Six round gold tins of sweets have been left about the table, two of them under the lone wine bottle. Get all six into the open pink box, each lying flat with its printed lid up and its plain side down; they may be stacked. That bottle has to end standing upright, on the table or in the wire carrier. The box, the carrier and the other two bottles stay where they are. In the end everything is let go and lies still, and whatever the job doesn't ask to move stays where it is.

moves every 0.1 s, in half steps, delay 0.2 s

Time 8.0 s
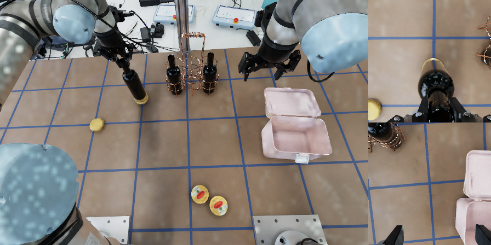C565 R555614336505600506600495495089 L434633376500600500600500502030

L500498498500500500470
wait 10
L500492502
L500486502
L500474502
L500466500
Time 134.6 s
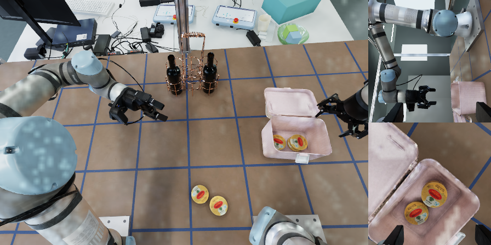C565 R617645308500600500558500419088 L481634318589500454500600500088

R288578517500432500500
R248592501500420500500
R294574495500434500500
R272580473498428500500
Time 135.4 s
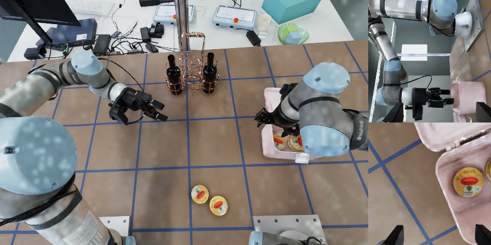C565 R572660309500600500591500457088 L481634318589500454500600500088

R314568403500434500500
R302574373500426500500
R304578347500420500500
R348562372500436500500
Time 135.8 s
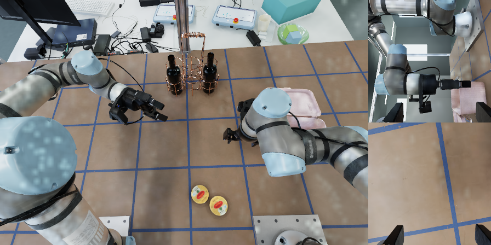C565 R546669299500600500599500487088 L481634318589500454500600500088

R348564348500432500500
R361564336500432500500
R371564324500430500500
R387560324500432500500
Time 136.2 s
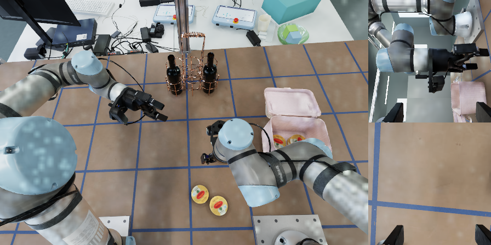C565 R525677283500600500599500517088 L481634318589500454500600500088

R410550344500442500500
R438538380498456500500
R462526420498472500500
R480516452498484500500
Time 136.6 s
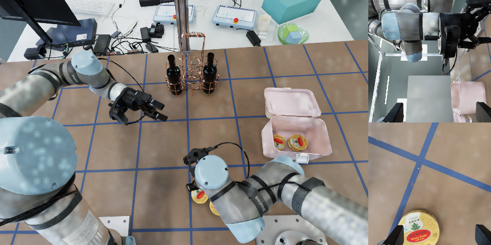C565 R511684263500600501590500543088 L481634318589500454500600500088

R490510474500492500500
R496506486
R498504492
R500504494
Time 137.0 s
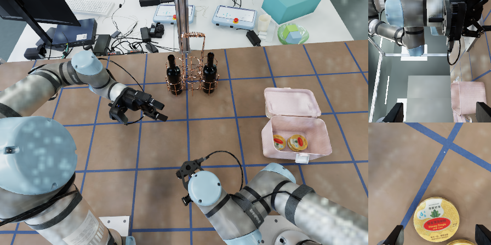C565 R507686256500600500586500551088 L481634318589500454500600500088

R502504496
hold
hold
hold
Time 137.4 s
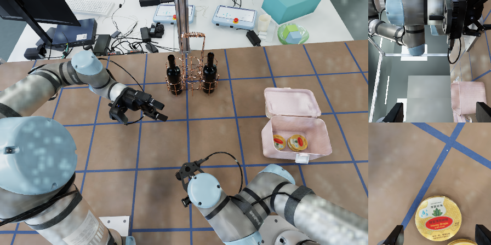C565 R507687255500600500586500552088 L481634318589500454500600500088

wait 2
R500510500
R502522500
R504534498
R504540498
R504544498
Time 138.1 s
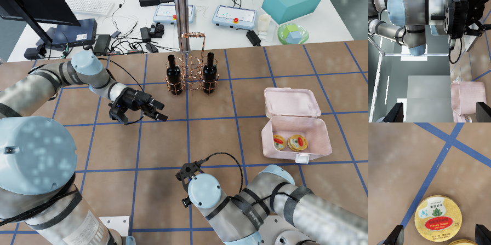C565 R507688255500600500586500551088 L481634318589500454500600500088

R502542498
R502540498
R502538498
R500534498
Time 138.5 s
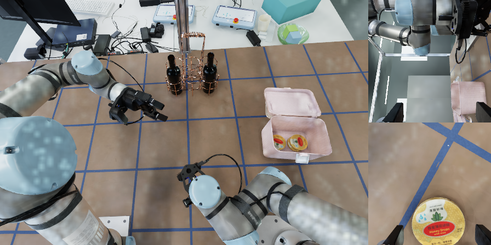C565 R508693255500600500586500551088 L481634318589500454500600500088

R500526500
R500520500
R500518500
R500512500500500500460
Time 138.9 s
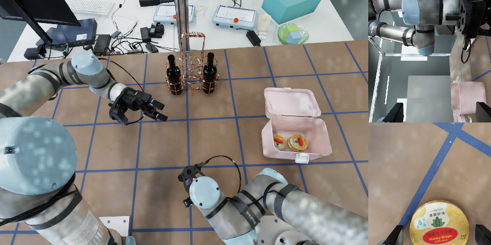C565 R508697254500600500586500551088 L481634318589500454500600500088

R500508500500500500460
R500506500500500500460
hold
R500502500500500500460
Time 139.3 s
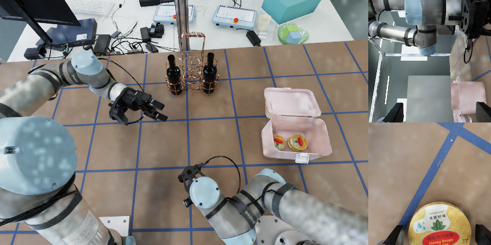C565 R508699254500600500586500551082 L481634318589500454500600500088

R500502500498500500460
R500502498498500500460
R500502498498500500460
hold
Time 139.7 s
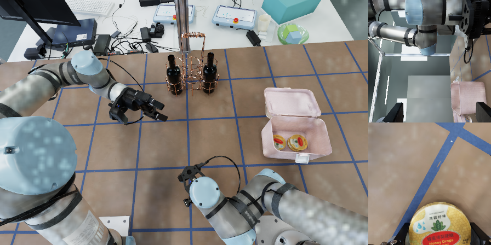C565 R508699255500600501586500551072 L481634318589500454500600500088

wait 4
R502500498
hold
hold
R500494498
R500486498
R500474498
R500464500
R498454502
R498462502
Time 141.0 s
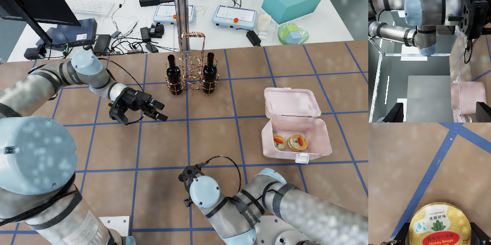C565 R508698254500600499586500551072 L481634318589500454500600500088

R498470502
R498482502
R498488502
R498492502
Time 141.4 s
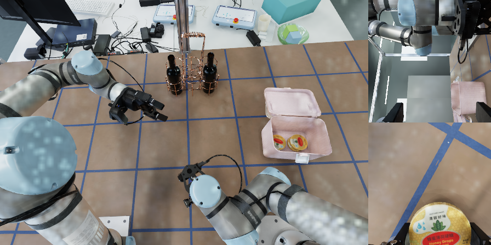C565 R508694254500600499586500551072 L481634318589500454500600500088

R498494502
R498496502
hold
hold
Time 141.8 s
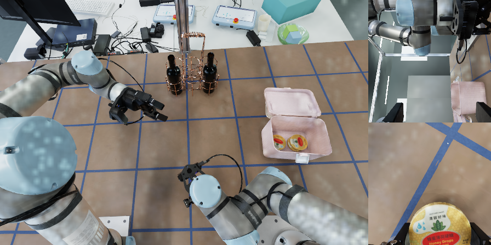C565 R508693254500600500586500551072 L481634318589500454500600500088

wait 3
R504498508500502500490
R514490534500514500490
R534474574500530500490
R562456622500552498490
R597438664500572498490
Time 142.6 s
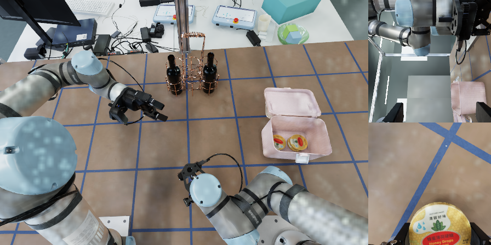C565 R508692256500600500587500550072 L481634318589500454500600500088

R637420698500592500490
R619434660500576500490
R653420668500586500490
R689408669500596500490
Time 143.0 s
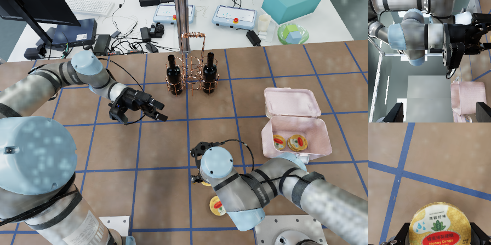C565 R518685274500600500597500525072 L481634318589500454500600500088

R658424631500578500490
R696410633500590500490
R728400621500598500490
R688418591500578500490
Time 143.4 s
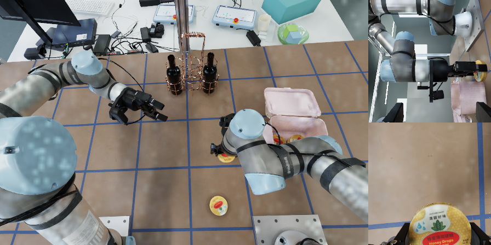C565 R535677292500600500600500493072 L481634318589500454500600500088

R714408579500586500490
R726404561500588500490
R738398545500592500490
R688420527500572500490
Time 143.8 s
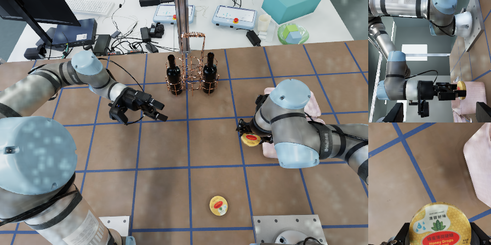C565 R562665306500600500589500455072 L481634318589500454500600500088

R674424513500568500490
R646436500500556500490
R616448496500546500490
R580464494500532500490
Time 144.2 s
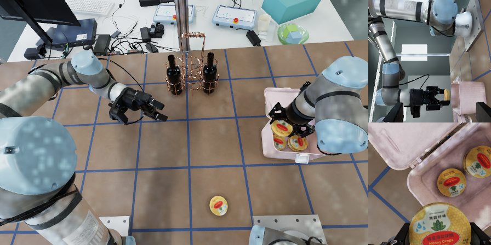C565 R584656310500600500572500430072 L481634318589500454500600500088

R548478496500520500490
R526488496500510500490
R512494498
R506498500
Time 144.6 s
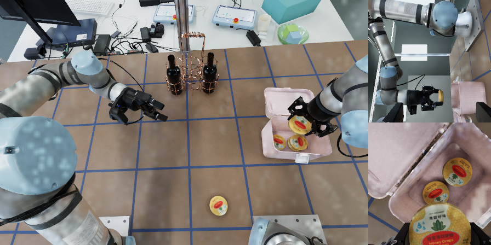C565 R597650310500600500558500419072 L481634318589500454500600500088

hold
hold
hold
hold
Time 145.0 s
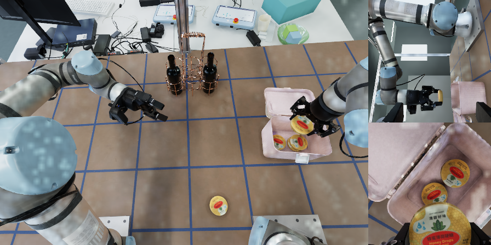C565 R598649310500600500557500418072 L481634318589500454500600500088

hold
R500512498
R498524498
R498536498
R498542498
R498546498
R498548498
R498550498
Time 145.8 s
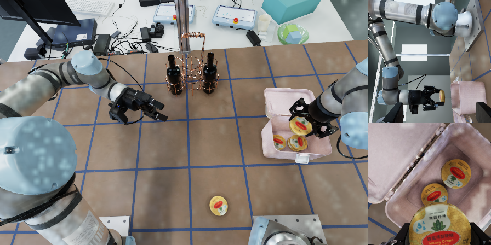C565 R599652310500600500557500418072 L481634318589500454500600500088

R498552498
R498546498
R498546496
R498546496
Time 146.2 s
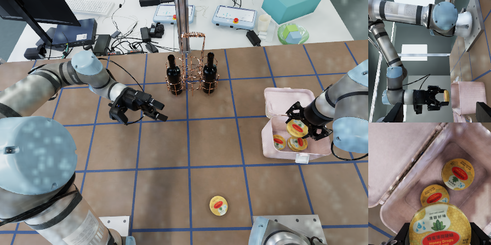C565 R599658310500600500557500418072 L481634318589500454500600500088

R498548496
R498550496
R500544498
R500546498
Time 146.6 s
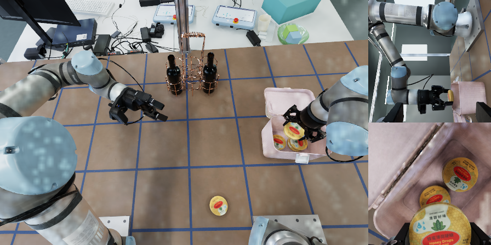C565 R598662310500600500557500418072 L481634318589500454500600500088

R500546498
R500548498
R498550498
R498544498
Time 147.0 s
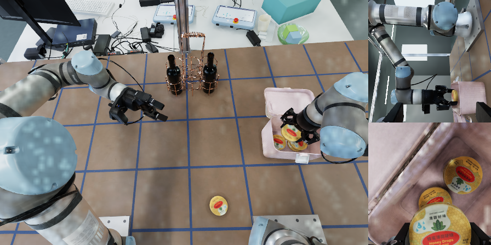C565 R598668310500600500557500418072 L481634318589500454500600500088

R498546498
R498546498
R498546498
R498546498
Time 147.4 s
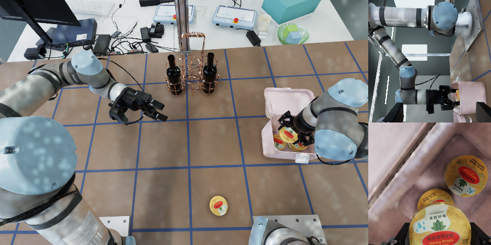C565 R598673310500600500557500418072 L481634318589500454500600500088

R498544498
R498534498
R498532498
R498528498
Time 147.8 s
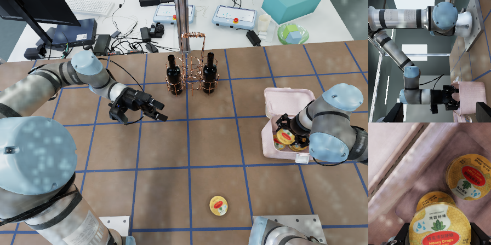C565 R598679310500600500557500418072 L481634318589500454500600500088

R498528498
R498528498
R498526498
R498526498
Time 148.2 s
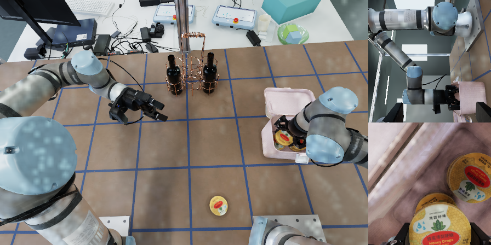C565 R598682310500600500557500418072 L481634318589500454500600500088

R498524498
R498522498
R498520498
R498518498
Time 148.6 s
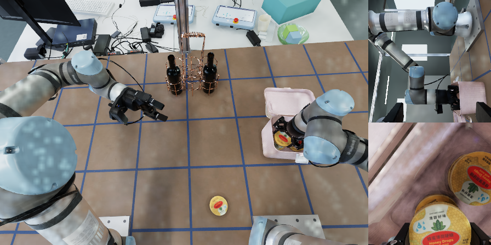C565 R598685310500600500557500418072 L481634318589500454500600500088

R498514498
R500512498
R500512498
R500512498
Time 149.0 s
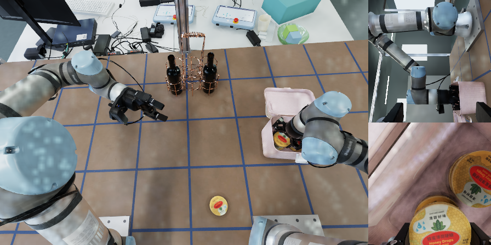C565 R598687310500600500557500418072 L481634318589500454500600500088

R498512498
R498510498
R498510498
R498510498
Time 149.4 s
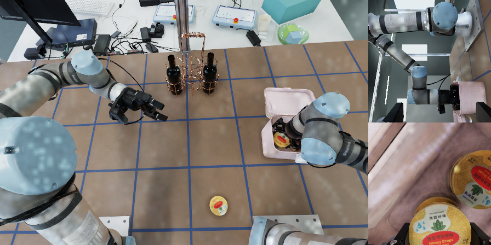C565 R598688310500600500557500418072 L481634318589500454500600500088

R498510498
R498510498
R498510498
R498510498
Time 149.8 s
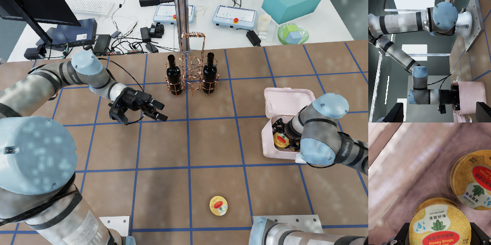C565 R598689310500600500557500418072 L481634318589500454500600500088

R498510498
R498510498
R498508498
R498506498
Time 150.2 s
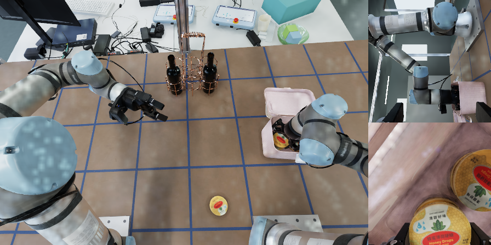C565 R598690310500600500557500418072 L481634318589500454500600500088

R498504498
R498504496
R500502498
R500502498
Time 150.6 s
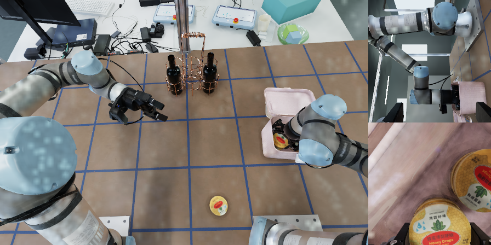C565 R598691310500600500557500418072 L481634318589500454500600500088

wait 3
R500500500500498500514
R500498500500498500510
R500498500500498500510
R500498500500500500510
R500486500500500500510
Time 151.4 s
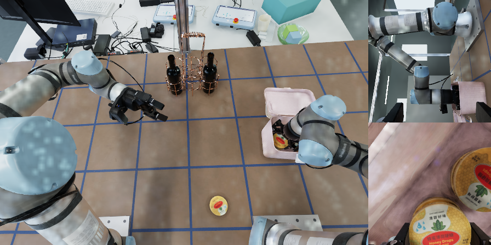C565 R598691309500600500557500418072 L481634318589500454500600500088

R500474500
R500464502
R502464502
R502460502
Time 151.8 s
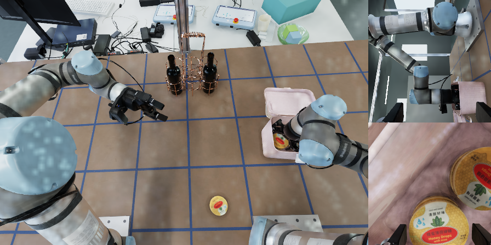C565 R598690309500600500558500418082 L481634318589500454500600500088

R502456502
R500454502
R500450502
R500460502
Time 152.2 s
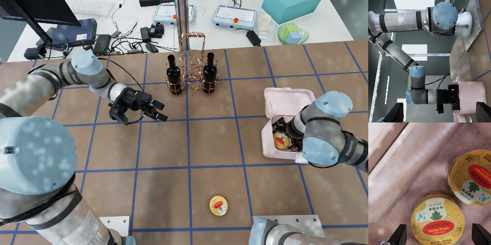C565 R598686309500600500557500418082 L481634318589500454500600500088

R500460502
R500460502
R500456502
R500452502
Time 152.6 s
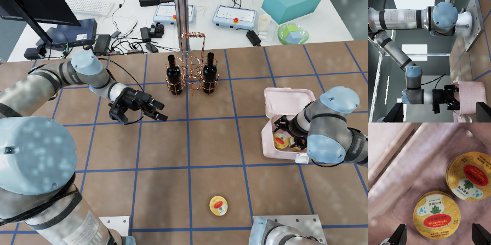C565 R598681309500600500557500418082 L481634318589500454500600500088

R500462502
R500460502500500500506
R500458502500500500506
R500454502500500500506
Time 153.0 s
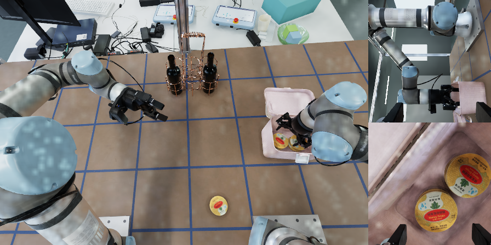C565 R598676309500600500557500418082 L481634318589500454500600500088

R500452502500500500506
R500462502
R500460502
R500460502
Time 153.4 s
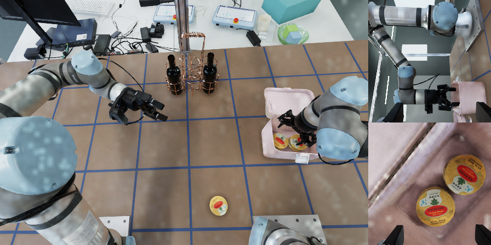C565 R598671309500600500557500418088 L481634318589500454500600500088

R500456502
R500452502
R500462502
R500460500
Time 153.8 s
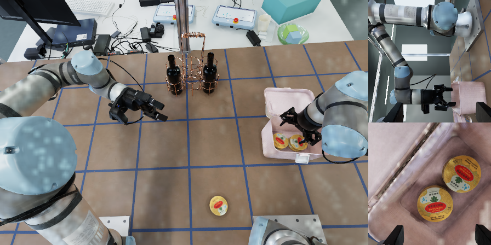C565 R598666309500600499557500418088 L481634318589500454500600500088

R500458500
R500454500
R500452502
R500462502
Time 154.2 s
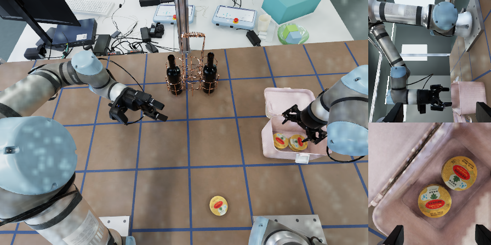C565 R598662309500600499558500418088 L481634318589500454500600500088

R500460502
R500460502
R500454502
R500460502
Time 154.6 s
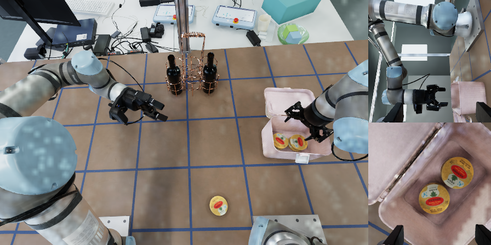C565 R598656309500600499558500418088 L481634318589500454500600500088

R500470502
R500480502
R500488500
R500492500
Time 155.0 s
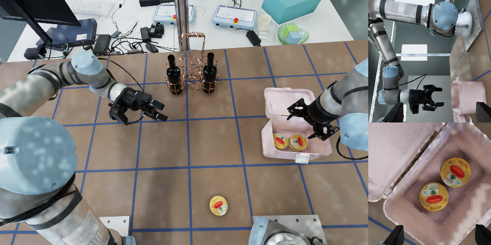C565 R598652309500600499558500418088 L481634318589500454500600500088

R500496500
hold
hold
hold
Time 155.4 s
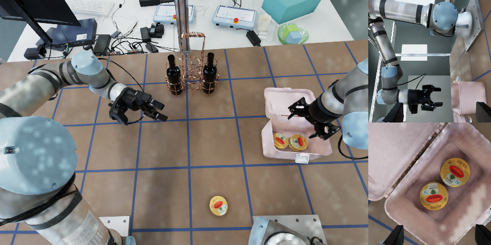C565 R598651309500600500558500418088 L481634318589500454500600500088

hold
R490506500500498500500
R458518494500488500500
R410536484500472500500
R356558466500456500500
R304576441500438500500
R266592409500422500500
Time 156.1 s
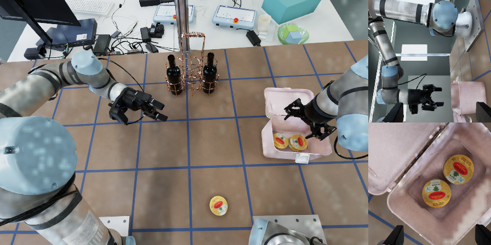C565 R594652309500600500561500421088 L481634318589500454500600500088

R310576419500436500500
R296584387500428500500
R292590355500420500500
R336572375500436500500
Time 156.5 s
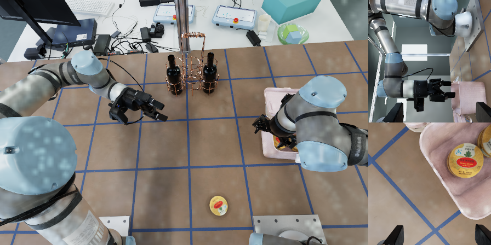C565 R569662301500600500580500440088 L481634318589500454500600500088

R332580343500428500500
R341584317500422500500
R378568348500438500500
R387570328500432500500
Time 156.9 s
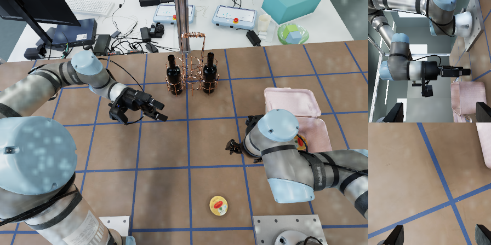C565 R547671285500600500594500466088 L481634318589500454500600500088

R403568320500432500500
R417566314500432498500
R435560326500438498500
R456546362500452498500
